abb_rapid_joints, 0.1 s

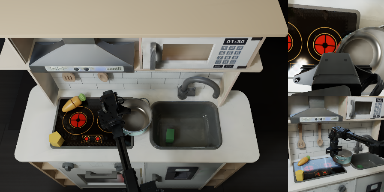R joints 13 13 -12 -4 81 13, 366 76 72, 16 -2 -99, 1 -100 2, 7. Camera 0 1 842, 49 -2 -87, -6 -100 -1
MoveAbsJ [13.4,12.8,-12.4,-4.1,80.9,12.9], vmax, fine, tool0;
g_MoveTo 6.7;

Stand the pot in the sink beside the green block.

MoveAbsJ [6.9,10.7,-10.1,-3.0,80.1,9.3], vmax, fine, tool0;
g_MoveTo 0.0;
